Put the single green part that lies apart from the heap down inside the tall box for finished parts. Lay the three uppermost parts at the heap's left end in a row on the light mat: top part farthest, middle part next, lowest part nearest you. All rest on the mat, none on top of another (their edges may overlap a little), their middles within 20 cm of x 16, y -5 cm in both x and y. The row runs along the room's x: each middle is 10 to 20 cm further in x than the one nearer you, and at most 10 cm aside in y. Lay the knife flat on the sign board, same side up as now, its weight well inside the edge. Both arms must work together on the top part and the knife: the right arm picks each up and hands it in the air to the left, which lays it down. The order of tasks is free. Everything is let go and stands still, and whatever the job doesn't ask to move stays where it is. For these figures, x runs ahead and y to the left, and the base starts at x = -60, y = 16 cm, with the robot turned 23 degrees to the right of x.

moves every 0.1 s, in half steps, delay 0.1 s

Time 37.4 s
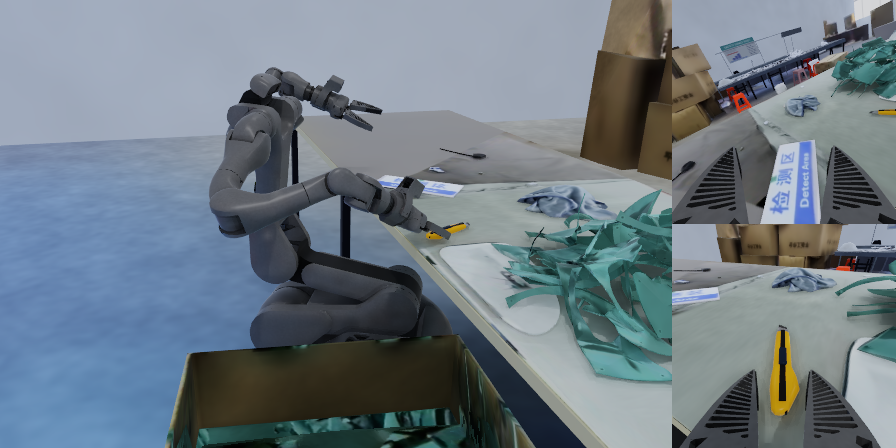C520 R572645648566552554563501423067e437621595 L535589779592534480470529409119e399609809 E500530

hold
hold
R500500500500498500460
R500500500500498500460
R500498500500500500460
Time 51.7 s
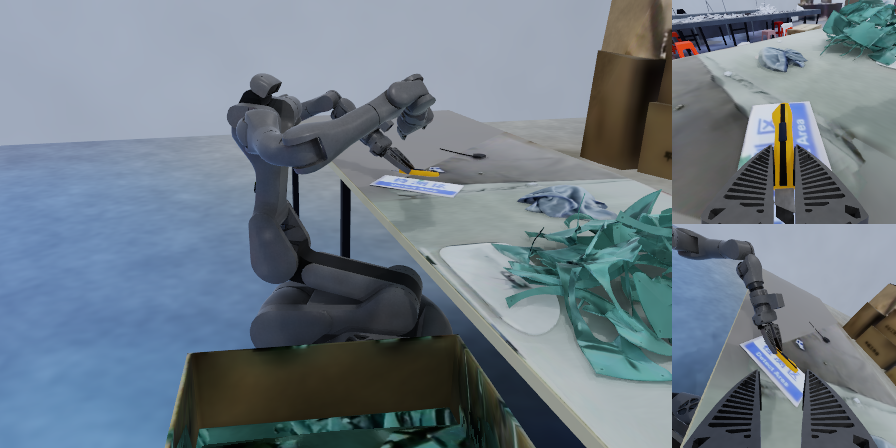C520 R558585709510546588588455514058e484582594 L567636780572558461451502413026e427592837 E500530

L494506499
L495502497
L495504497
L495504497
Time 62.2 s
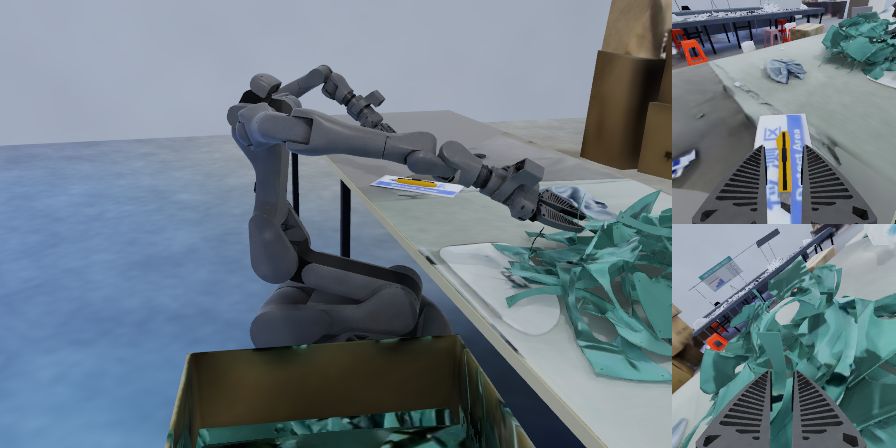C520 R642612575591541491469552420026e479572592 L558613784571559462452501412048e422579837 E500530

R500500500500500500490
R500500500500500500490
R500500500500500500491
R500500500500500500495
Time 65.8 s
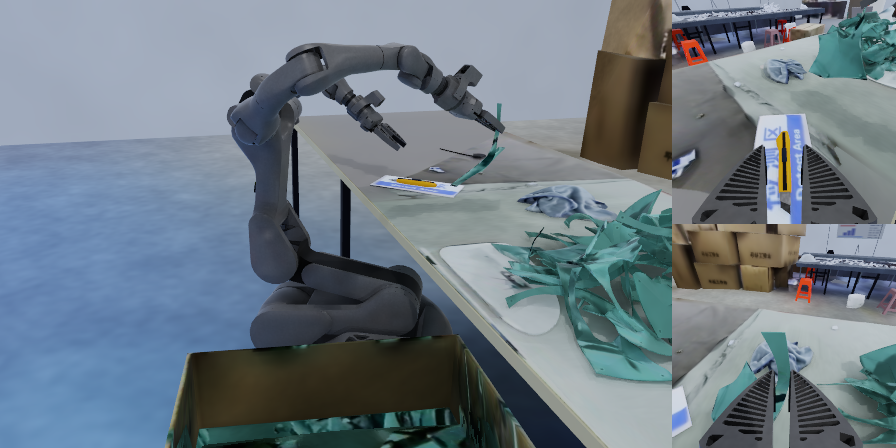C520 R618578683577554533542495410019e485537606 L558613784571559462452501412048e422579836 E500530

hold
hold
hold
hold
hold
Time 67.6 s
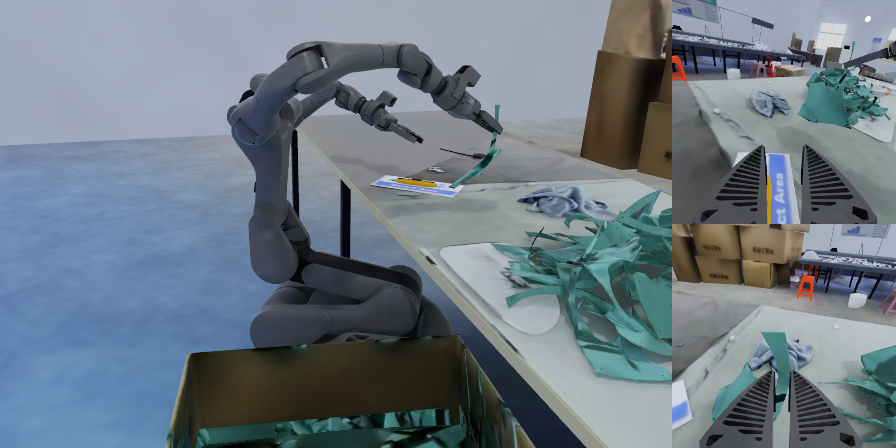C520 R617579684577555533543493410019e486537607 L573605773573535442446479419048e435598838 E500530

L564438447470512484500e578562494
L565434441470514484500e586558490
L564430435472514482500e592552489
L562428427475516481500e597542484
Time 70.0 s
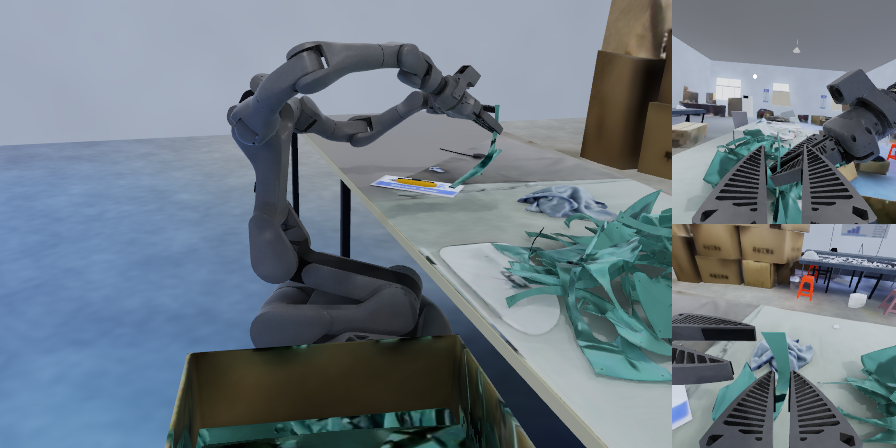C520 R617579684577555533543493410019e486537607 L611565693528493404404490472048e518596817 E500530

hold
hold
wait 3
L505500493500500500488
L509500484500500500488
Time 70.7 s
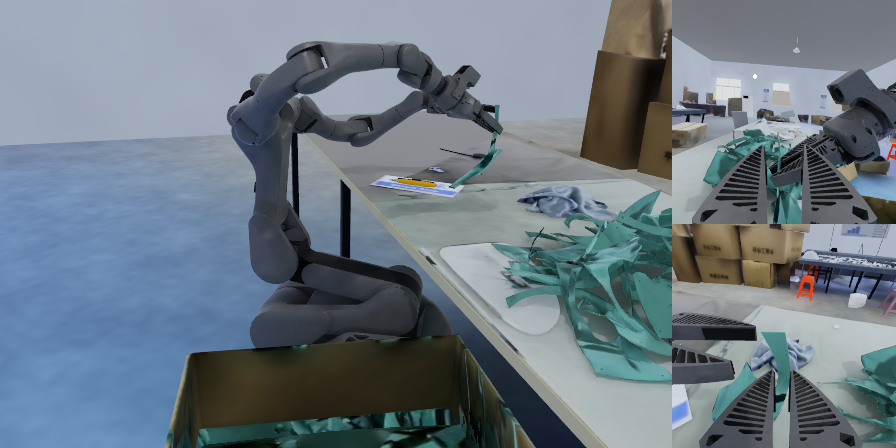C520 R617579684577555533543493410019e486537607 L612565693528494404404490472045e518596817 E500530

L508496482500498500494
L506494482
L502498481
L503500483
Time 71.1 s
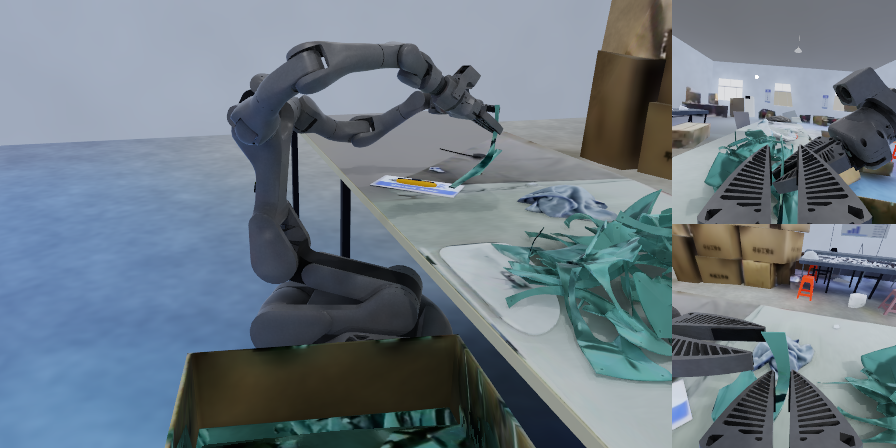C520 R617579684577555533543493410019e486537607 L613564690529493405405491471035e520596815 E500530

L505502487
L505502487
L504502489500498502500
L504500489
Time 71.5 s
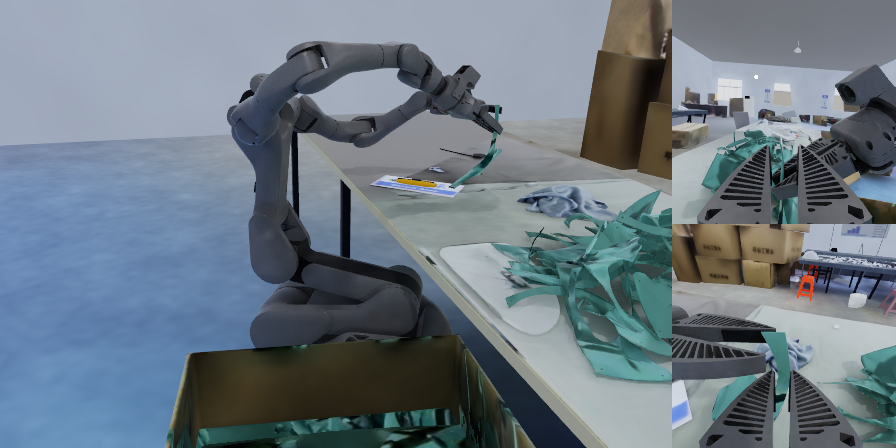C520 R617579684577555533543493410019e486537607 L615564687530493405405491471035e522596813 E500530

L498502488
L498502488
L501502487
L504502489
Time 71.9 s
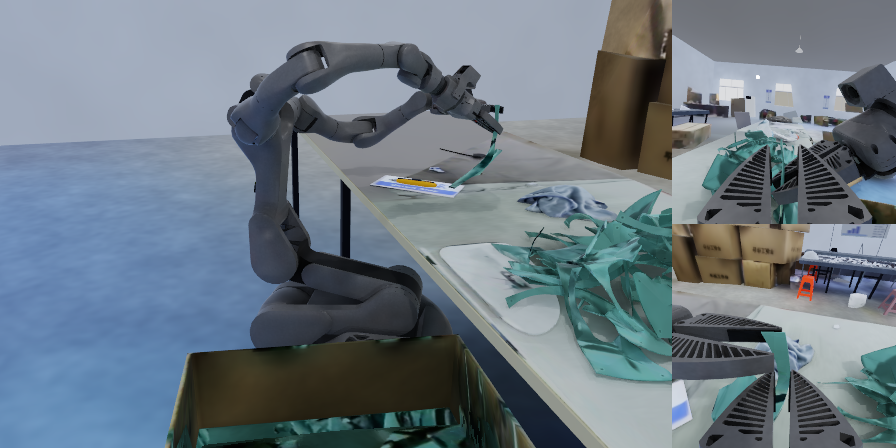C520 R617579684577555533543493410019e486537607 L615564686530493405405490470035e522596812 E500530

L502504491
L502504491
L504504489502498502500
L504504489
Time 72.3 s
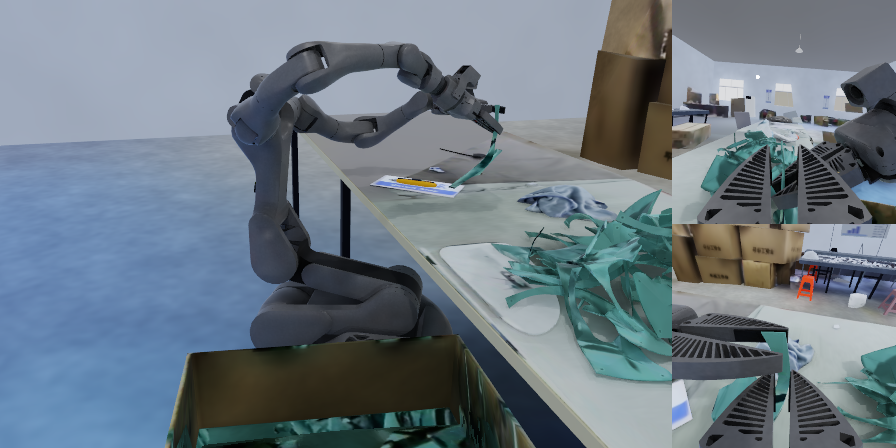C520 R617579684577555533543493410019e486537607 L616564684531493405405490470035e523596811 E500530

L499504488
L498504492
L499504496
L500504498
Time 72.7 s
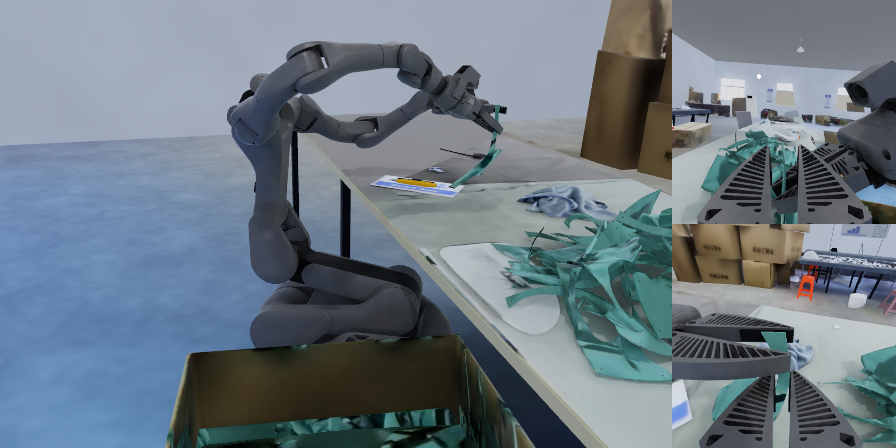C520 R617579684577555533543493410019e486537607 L617564683531494405405490470035e524596810 E500530

L500504498
hold
hold
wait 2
L500500500500500500465
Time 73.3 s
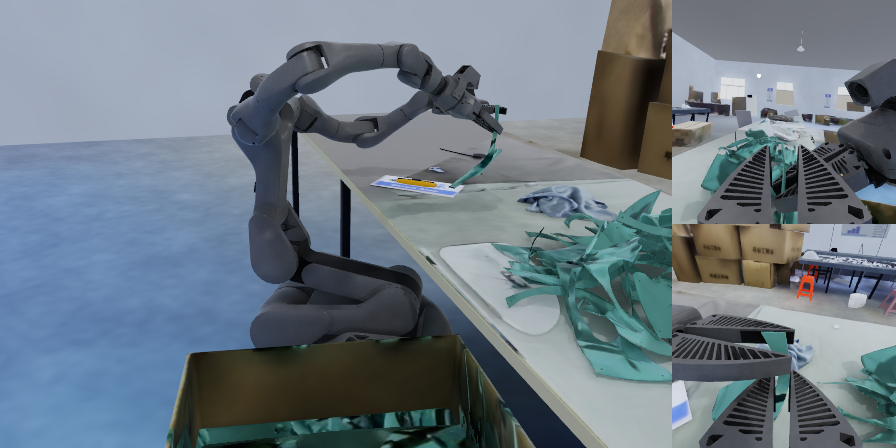C520 R617579684577555533543493410019e486537607 L617564682531494405405490470035e524596810 E500530

L500500500500500500465
L500500500500500500486
hold
hold
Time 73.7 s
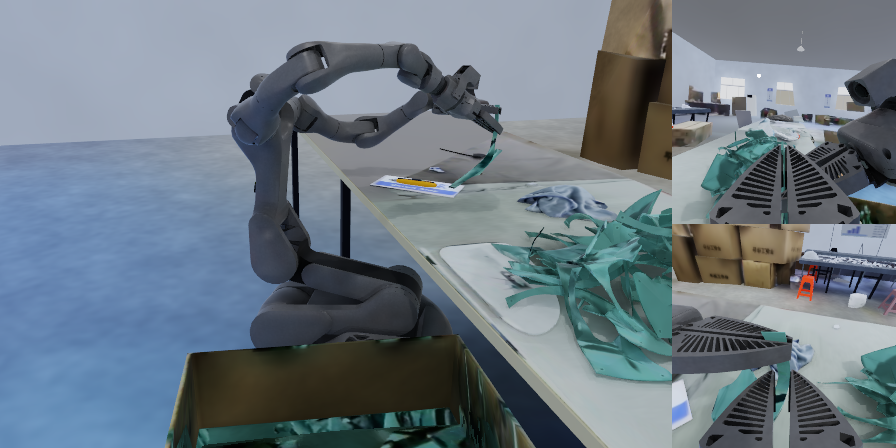C520 R617579684577555533543493410019e486537607 L617564682531494405405490470003e524596810 E500530

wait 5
R498500498500500500524
R496498499500500500524
R493496497500500500515
R491494498
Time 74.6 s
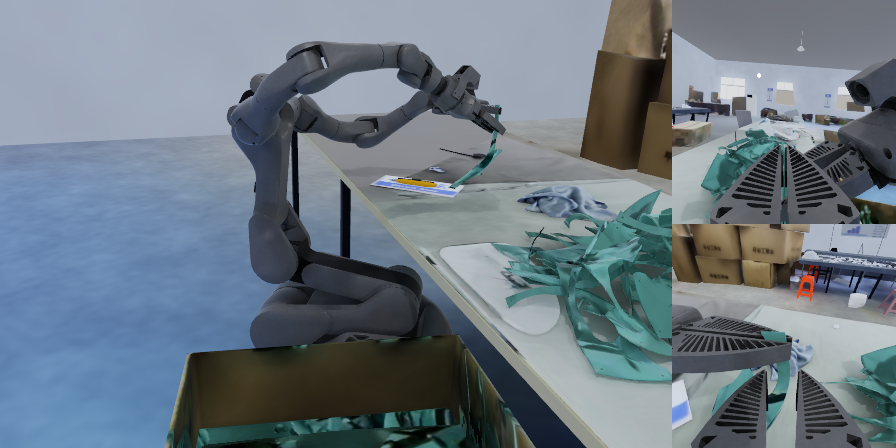C520 R617579684577555533543493410040e485537606 L617564682531494405405490469003e524596810 E500530

R480484492
R466476487
R450460478
R437450473
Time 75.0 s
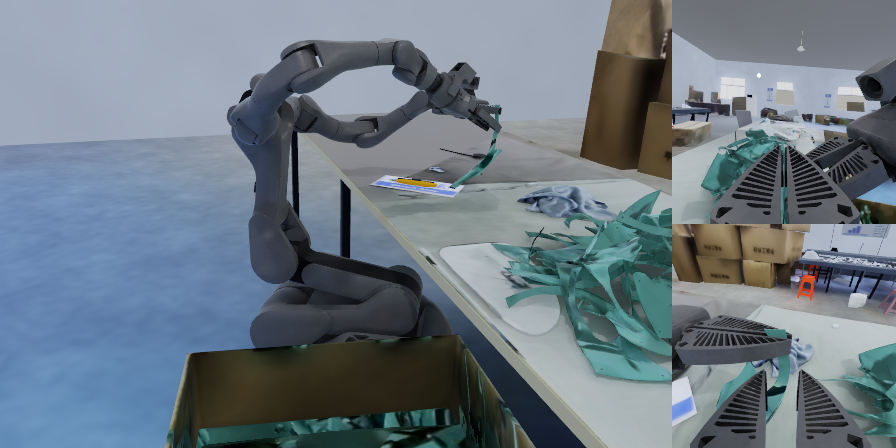C520 R612576682577555533544493410041e482536605 L617564682531494405405490469003e524596810 E500530

R459464482
R487482495
R496496501
hold
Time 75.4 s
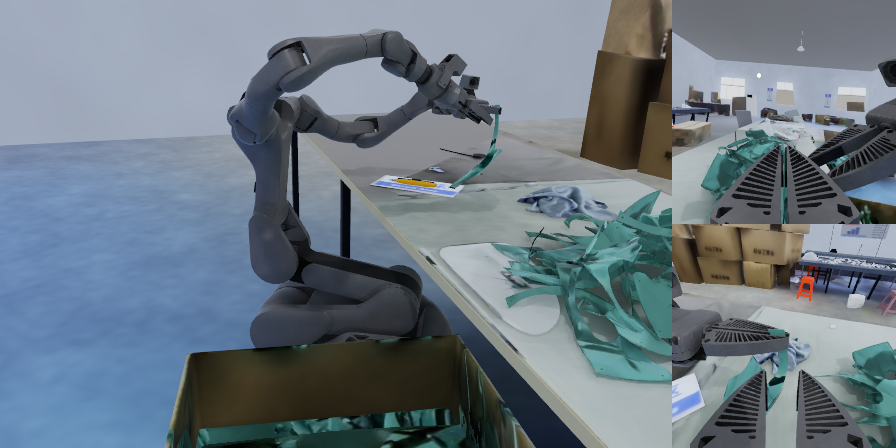C520 R606571679577555533543493410041e477534602 L617564682531494405405490469003e524596810 E500530

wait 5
L500496498e500500500
L504490489496498501498e503494497
L511478477494496501498e509484494
L518464470492494502498e514474491
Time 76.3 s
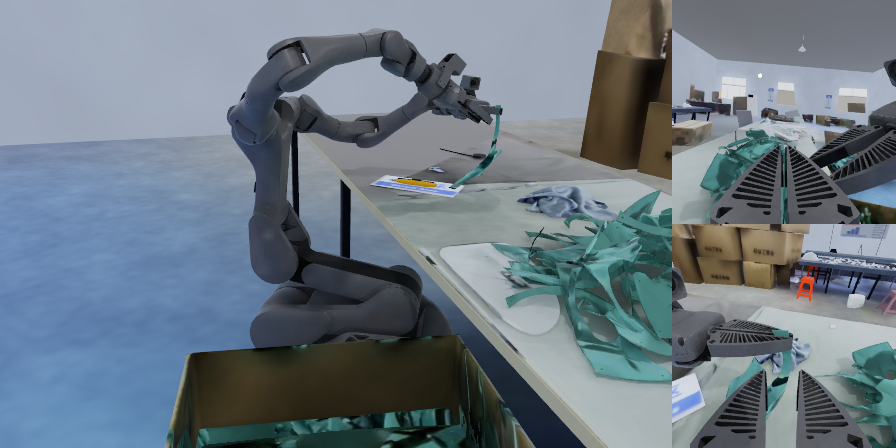C520 R606571679577555533543493410041e476534602 L617564680532494405406488469003e525595810 E500530

L525450466491490504498e518464488
L536448466489486506498e519458486
L549448471488484509498e521450483
L563456480486478513498e521444483
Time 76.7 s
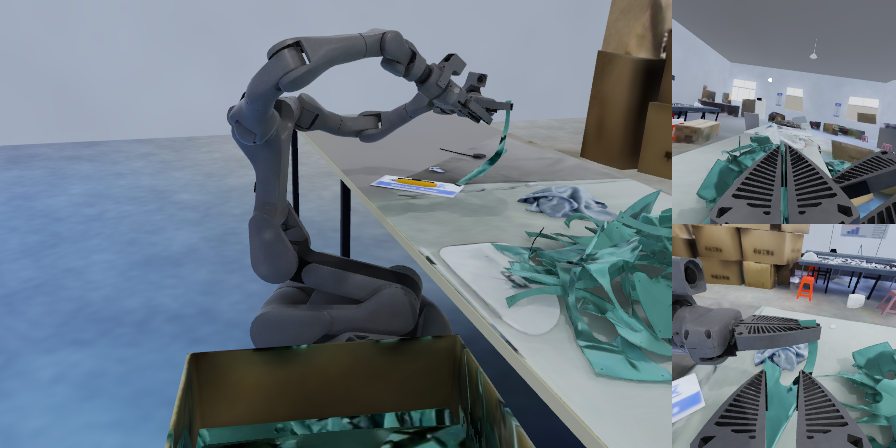C520 R606571679577555533543493410041e476534602 L623559672539491409409481463003e529588807 E500530

L579464496487472517498e517440484
L591478513490466521498e515436485
L604496535493460526498e513434483
L611516562494456530498e509432486
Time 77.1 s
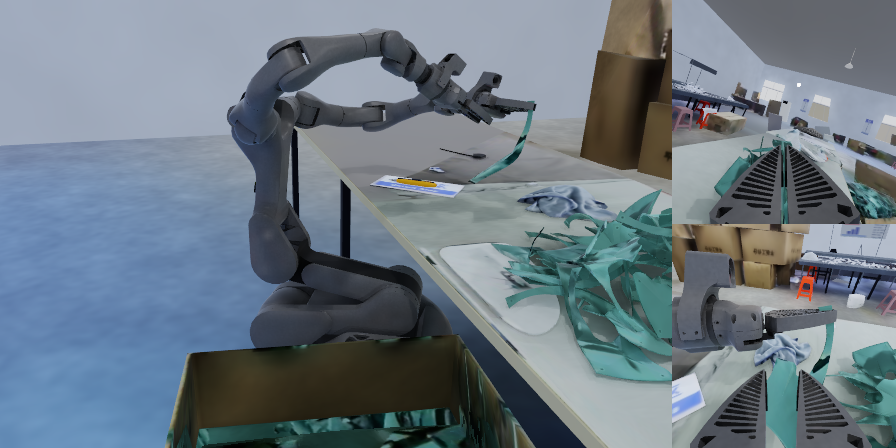C520 R605571679577555533543493410041e476534602 L640560671559495420424463447003e532577803 E500530

L616536592496452531498e503432487
L615552625499446535498e500434490
L602564652502442536498e496438493
L582576675502440536498e493440495
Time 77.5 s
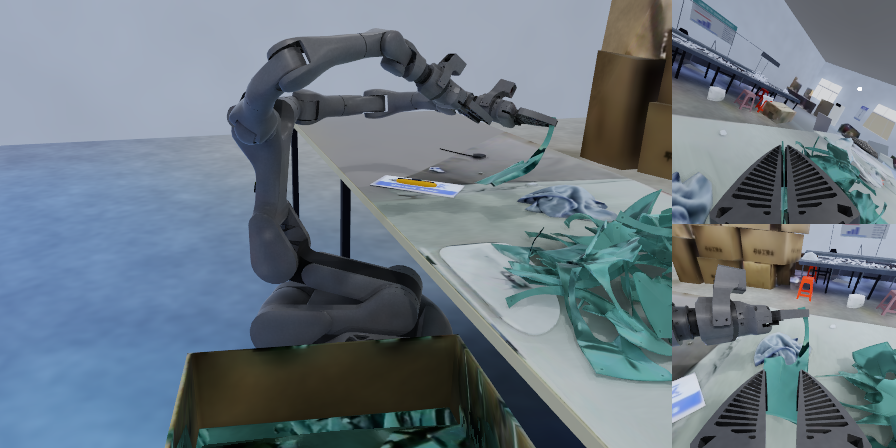C520 R605571679577555533543493410041e476534602 L660574687580512441454449427003e533566800 E500530

L559580692503440534498e489444498
L535574701503440532498e488450501
L511566698503442532498e486454503
L492560684502448530498e486460503
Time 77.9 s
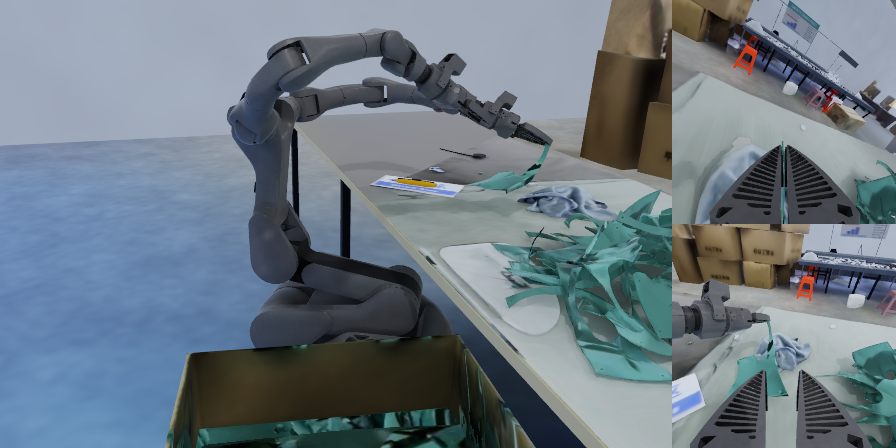C520 R605571679577555533543493410041e476534602 L672599729589542484510447416003e532555799 E500530

L479548660501454524498e486466503
L473536633500462518498e489474504
L475520595499472513498e491482504
L485508556500484508498e495488503
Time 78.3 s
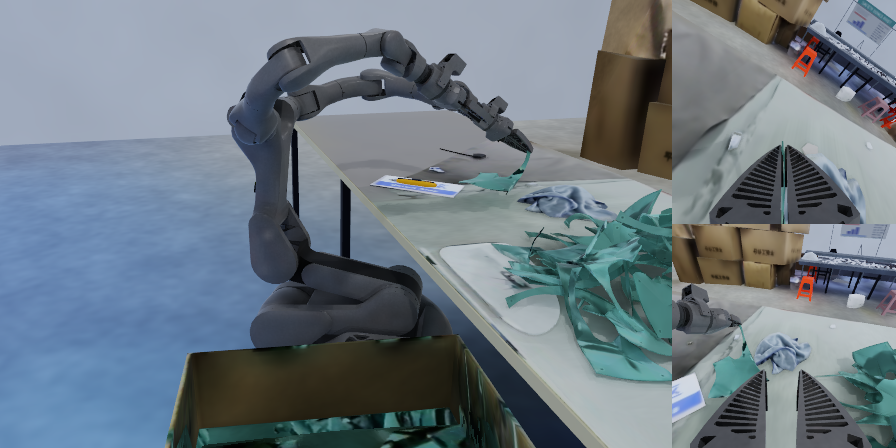C520 R605571679577555533543493410041e476534602 L667612759581558511544453423003e530549800 E500530

L495500524498492502498e498494500
L500500508
hold
hold
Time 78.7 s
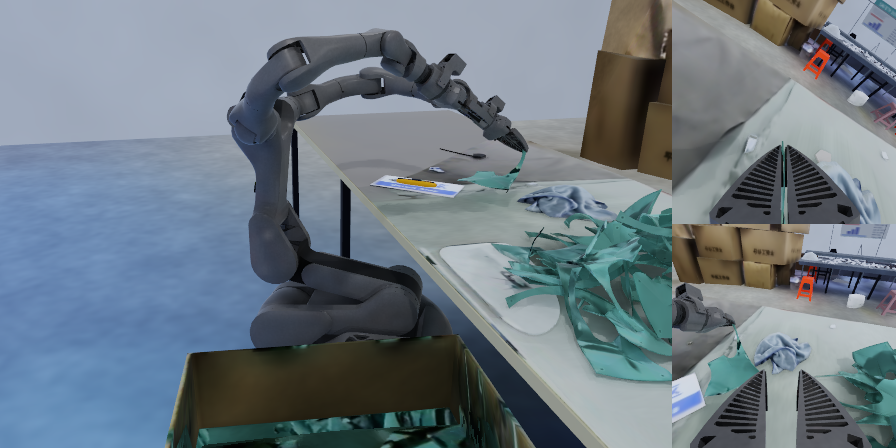C520 R605571679577555533543493410041e476534602 L666612765579559515549454426003e529548800 E500530

hold
L500504498
L500506498
L500510498
L498514498e498484490
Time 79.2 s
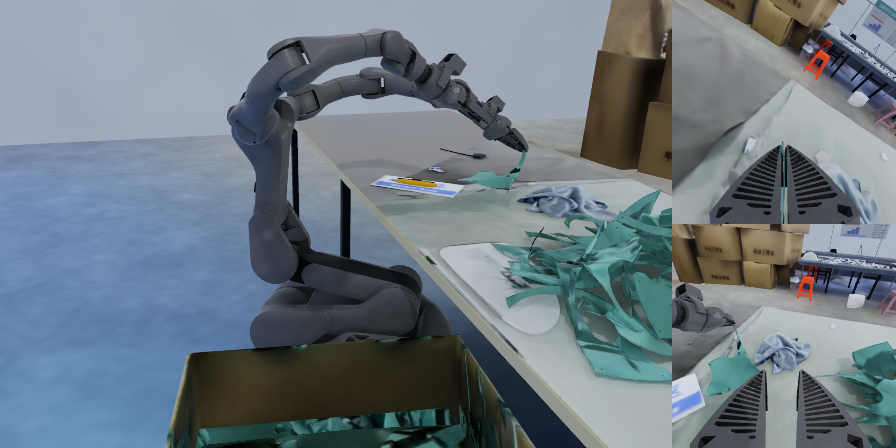C520 R605571679577555533543493410041e476534602 L666612765579559515549454426003e529547799 E500530

L498516498e498480488
L505490493
L503496495
L500508498
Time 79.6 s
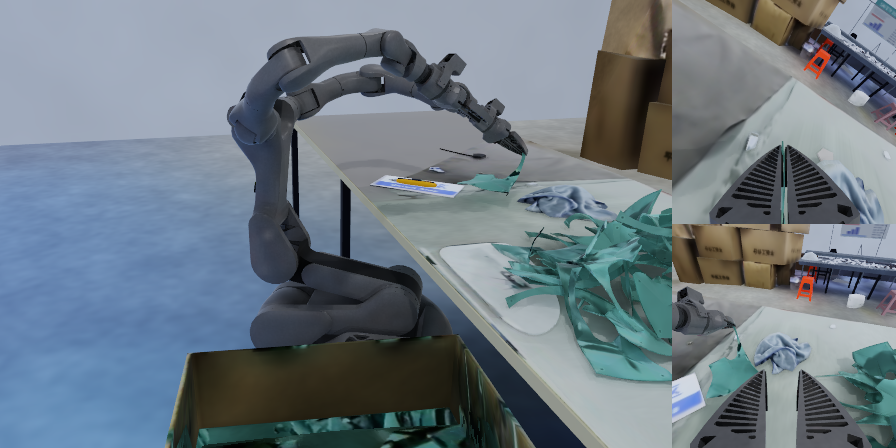C520 R605571679577555533543493410041e476534602 L666615765579559515549454426003e529545798 E500530

L500510498
L500514500e500488492
L498516500e500486490
L503496495
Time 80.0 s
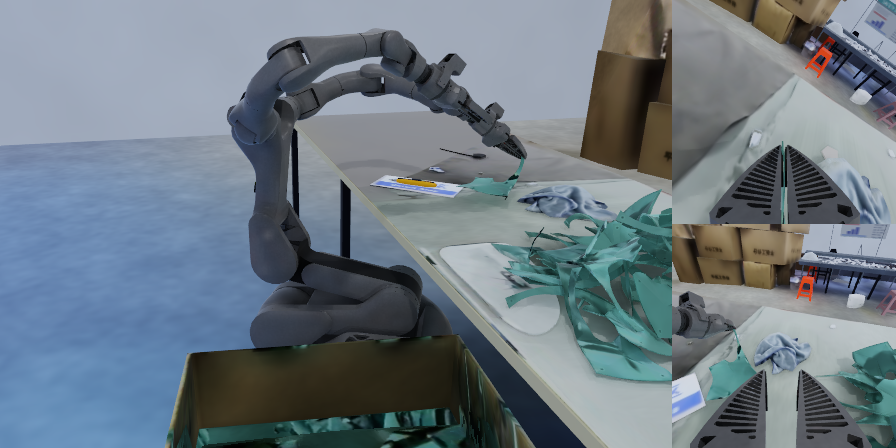C520 R605571679577555533543493410041e476534602 L666619765578560516550455426003e530545797 E500530

L503498493
L500508498
L500512500
L498516500
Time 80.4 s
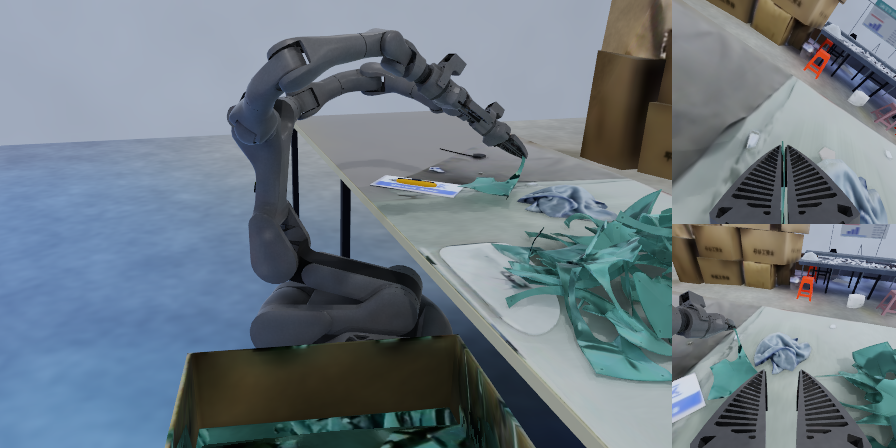C520 R605571679577555533543493410041e476534602 L666618765579559515549454426003e530544796 E500530

L498516500
L500514498
L500510500
L500510500
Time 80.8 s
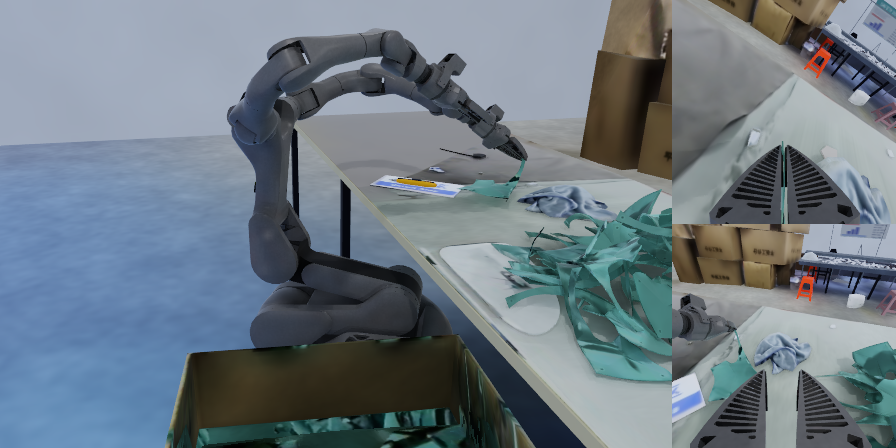C520 R605571679577555533543493410041e476534602 L666620764579559515549454426003e530545796 E500530

L500512500e501496494
L500514500e501496494
L502502498
L502504498
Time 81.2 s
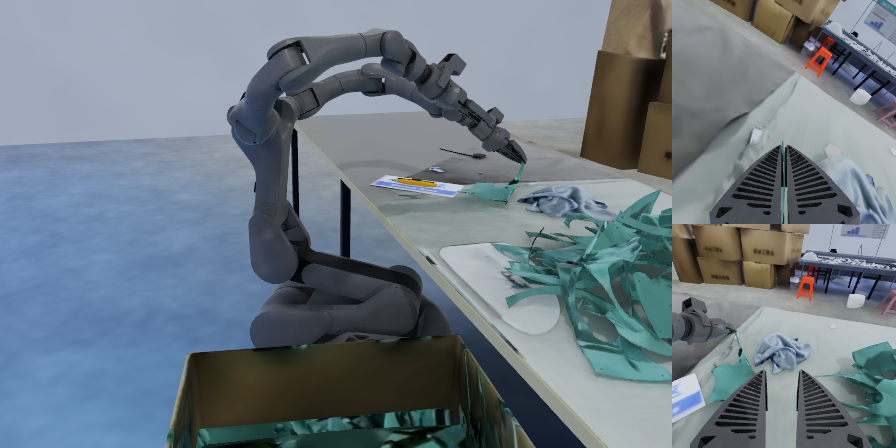C520 R605571679577555533543493410041e476534602 L666623765579560515549454426003e531545795 E500530

L500510500
L498514500
L498514500
L500514500
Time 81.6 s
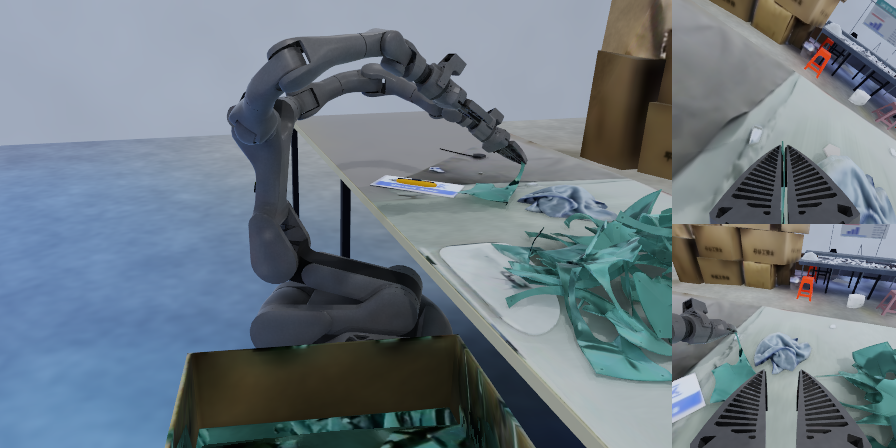C520 R605571679577555533543493410041e476534602 L666623764579559515549454426003e531545795 E500530

L500514500
L500514500
L500514500
L500514502
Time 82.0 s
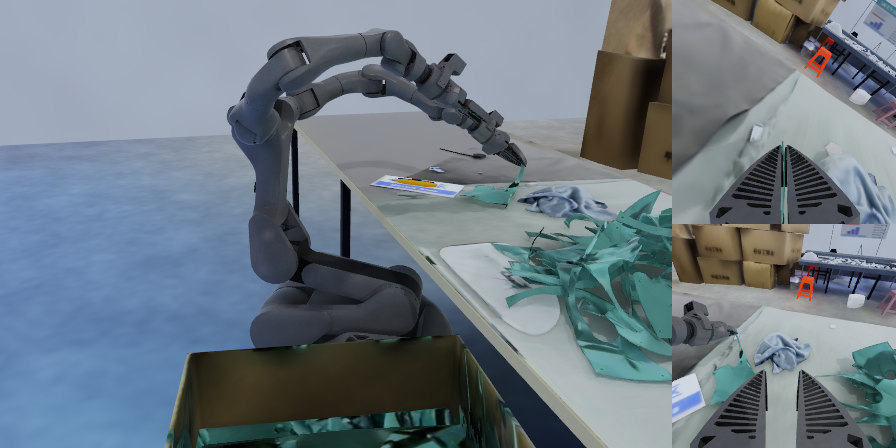C520 R605571679577555533543493410041e476534602 L666625764579560515549454426003e531546795 E500530

L500512502
L500512500
L500512500
L500512502
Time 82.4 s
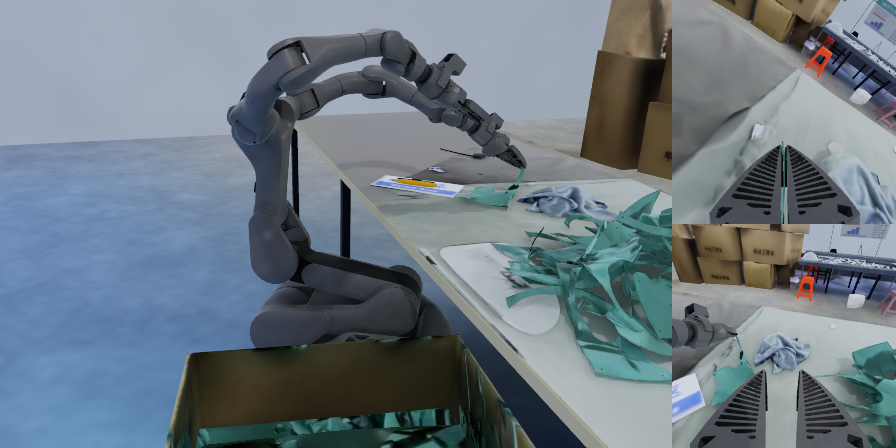C520 R605571679577555533543493410041e476534602 L666627764579560515549454426003e532547795 E500530

L500512502
L500512500
L500512500
L500512500
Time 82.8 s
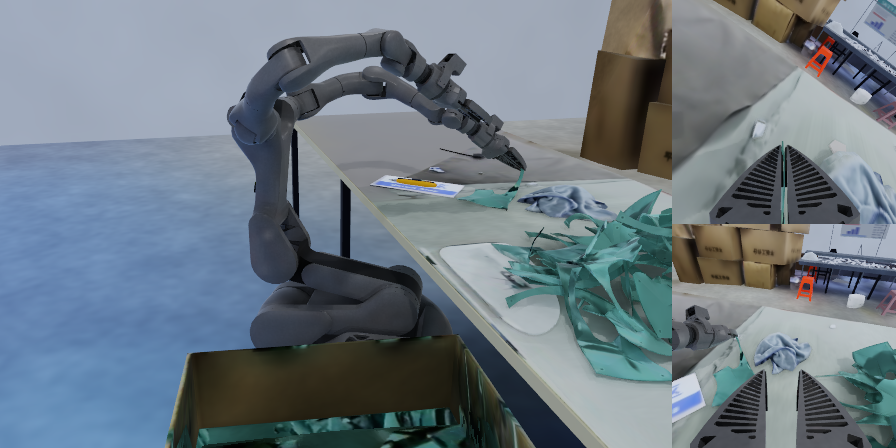C520 R605571679577555533543493410041e476534602 L666629764579560515549454426003e532548795 E500530

L500512500
L500512500
L500514500
L500500500
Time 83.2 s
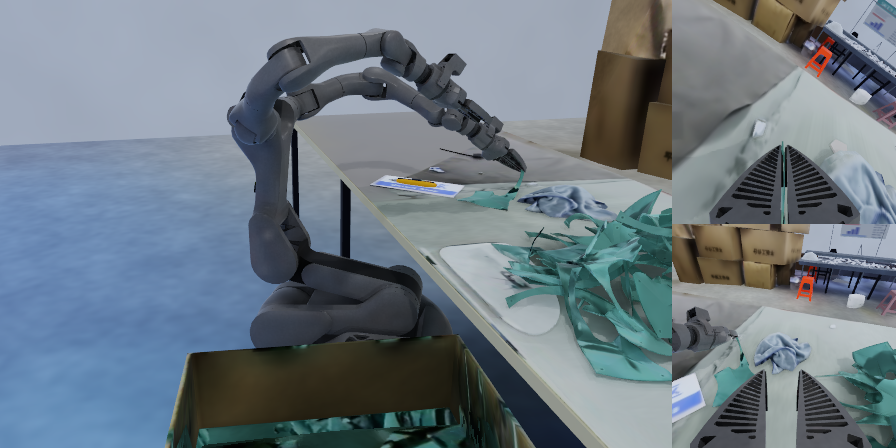C520 R605571679577555533543493410041e476534602 L667630764579559515549453426003e532549794 E500530

L500500500
hold
hold
hold
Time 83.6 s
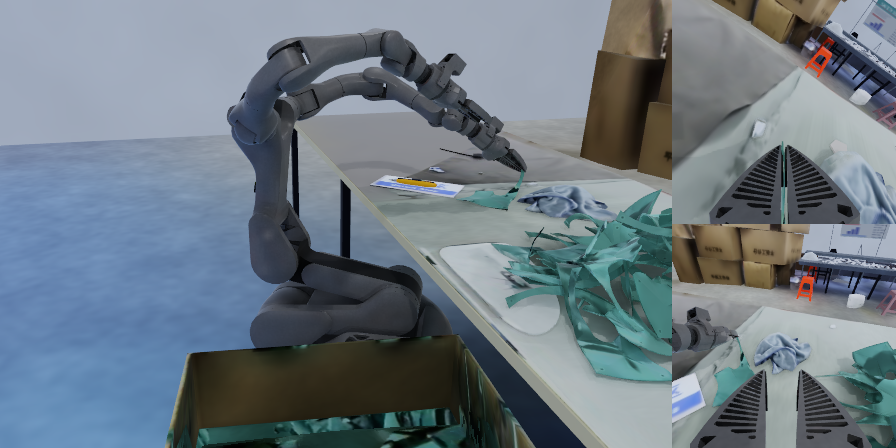C520 R605571679577555533543493410041e476534602 L667630764579559515549454426003e532549794 E500530

hold
hold
L498500500500500500540
L496498499500500500540
L493494497500500498530
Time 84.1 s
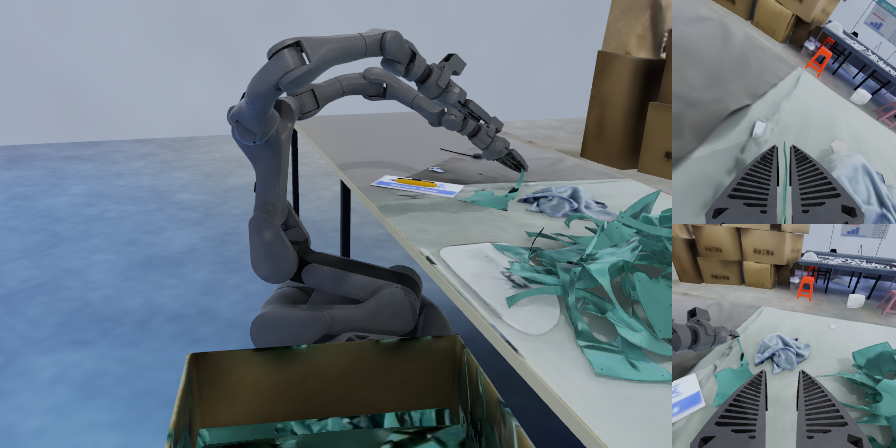C520 R605571679577555533543493410041e476534602 L667630764579559515549454426015e532549794 E500530

L494488499500500498508
L482470500
L469452498499502496500
L460420492494508489500
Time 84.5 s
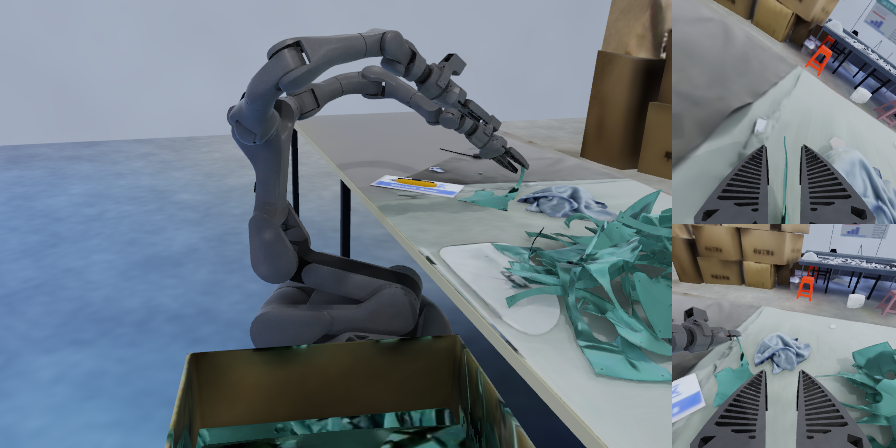C520 R605571679577555533543493410041e476534602 L663628763579560515548454426044e530547797 E500530

L452400494490514482500
L450386494487518476500
L452386494484522475500
L471428498489514486500e443496557
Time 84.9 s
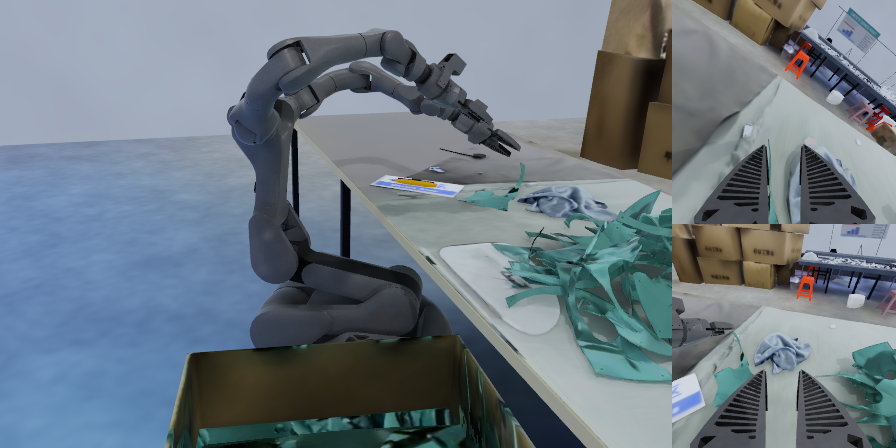C520 R605571679577555533543493410041e476534602 L655612761585552504536446424044e520544811 E500530

L489474504495502495500e479492515
L499484496
L501490496
L502494500
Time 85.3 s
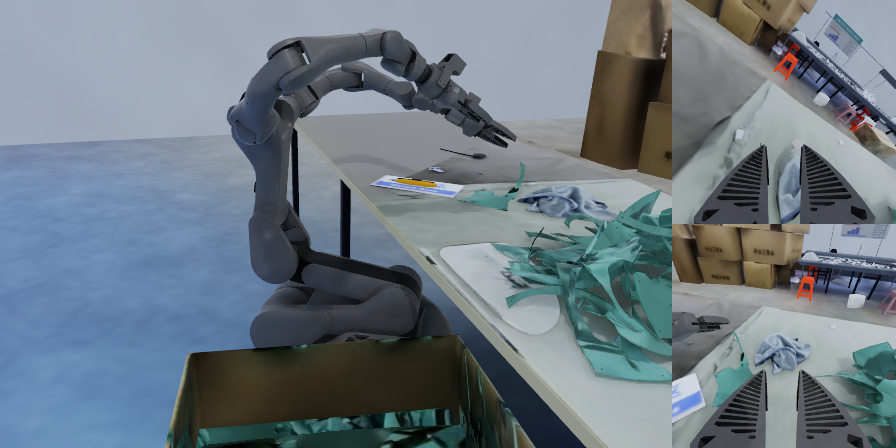C520 R605571679577555533543493410041e476534602 L651604761588547497529441425044e513543818 E500530

L500494500
hold
hold
hold
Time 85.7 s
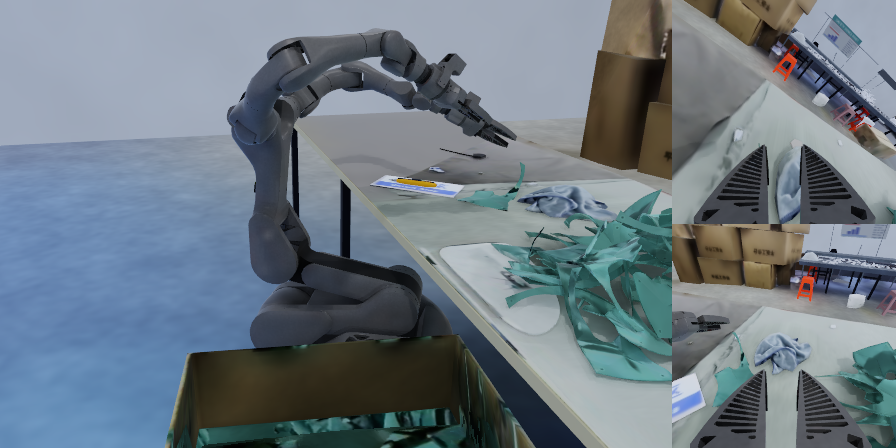C520 R605571679577555533543493410041e476534602 L651604761589546497528440425044e513543817 E500530

hold
R517498484506504499500e503512495
R563494440519516494500e508540482
R619500367536534488500e511576467
R651528276546554484500e507608456
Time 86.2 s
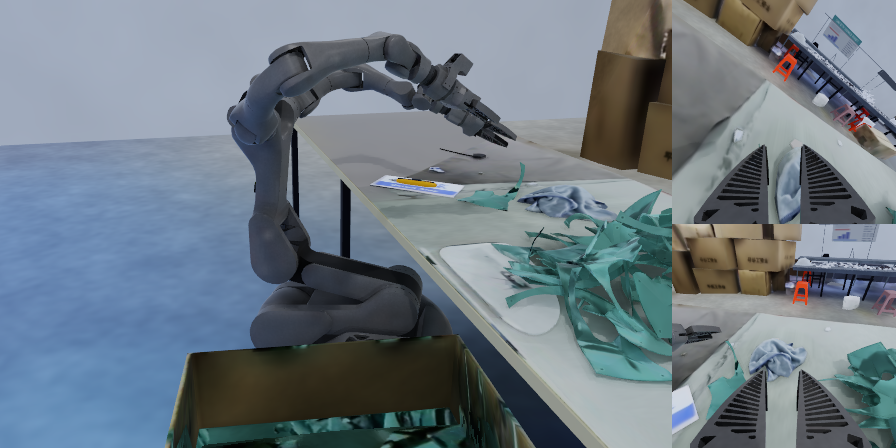C520 R610569675579552533540497408041e477537600 L651603761589546497528440425044e513543818 E500530

R646572185546570484500e496630452
R579568285527546492500e494584471
R544600252523550495500e482584473
R522628158523568491500e468604472
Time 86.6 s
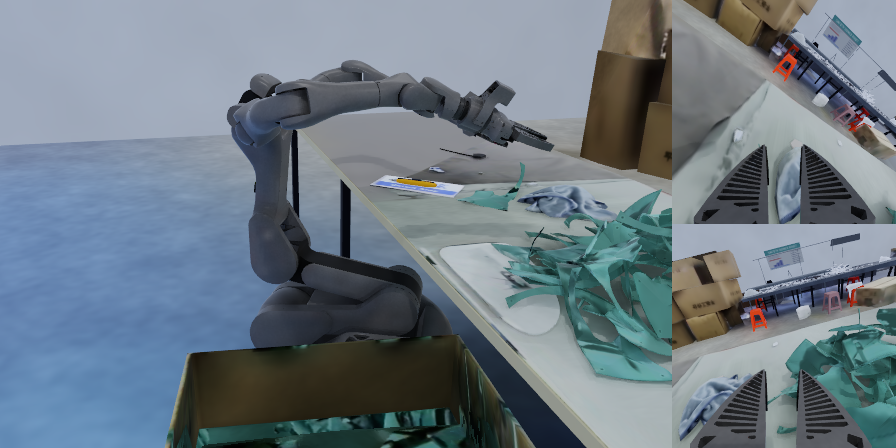C520 R635576629592536512505521402041e477557592 L651603761589546497528440425044e513543818 E500530

R503612244514550497500e474574481
R467614274508544498500e470562486
R446608256505548497500e465562487
R440600296504540501500e469550490
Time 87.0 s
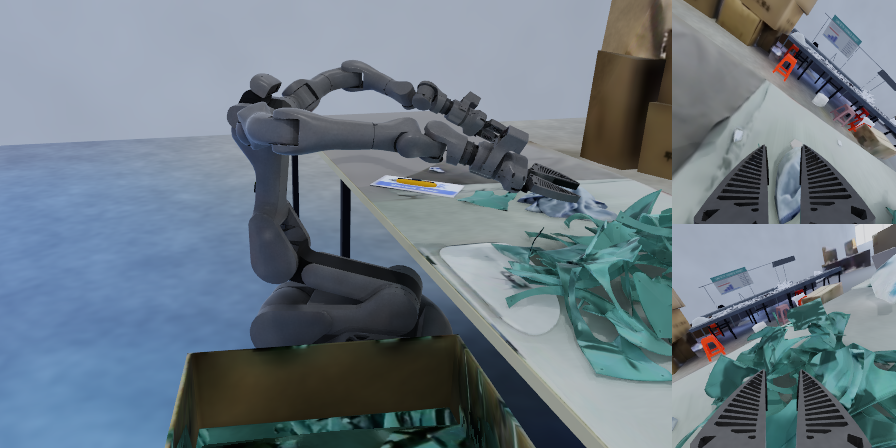C520 R637594578594531483473532409041e472572588 L651603761589546497528440425044e513543818 E500530

R470548414500516500500e487522497
R491514477
R499506494
R500508498
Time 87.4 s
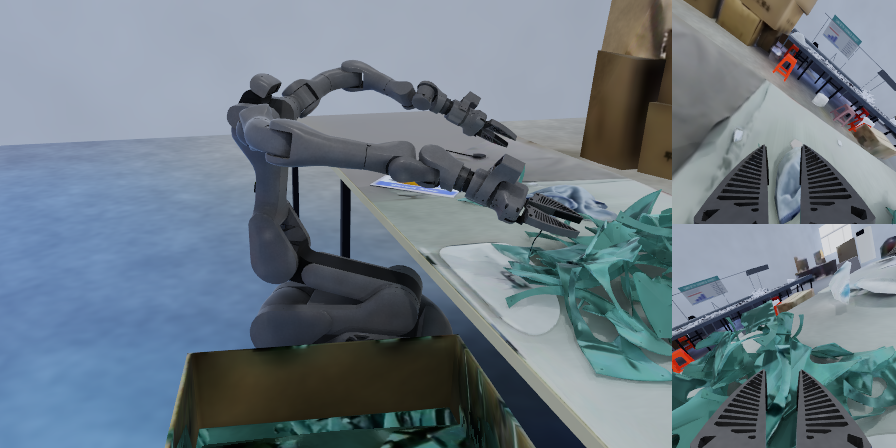C520 R630606553589531468458533416041e468578587 L651603761589546497528440425044e513543818 E500530

R500508498
R500508498
R500504498
hold
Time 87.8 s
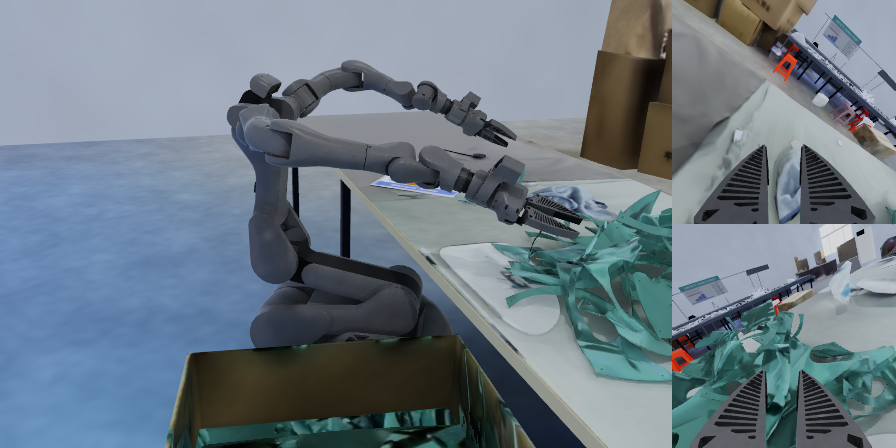C520 R630606553589531468458533416041e468578587 L651603761589546497528440425044e513543818 E500530

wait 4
R519508492
R536514486500502502500
R531514491
R526512499
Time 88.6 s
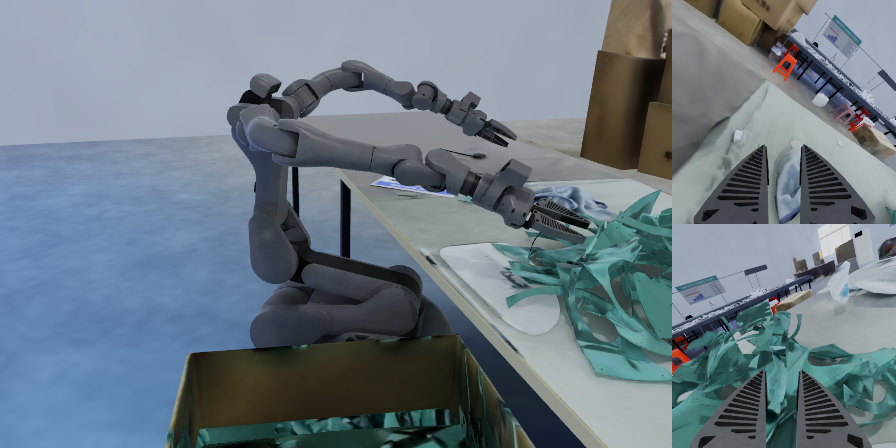C520 R633608550589531466457532416041e472578589 L651603761589546497528440425044e513543818 E500530

R524510497
R524508497
R520506500
R516506501
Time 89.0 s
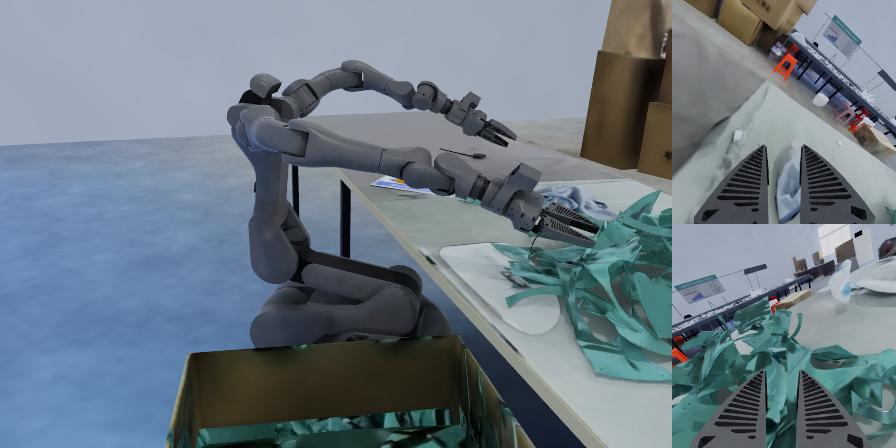C520 R638610548589532466456532416041e477579591 L651603761589546497528440425044e513543818 E500530

R513506501
R511504502
R511502502
R511502502
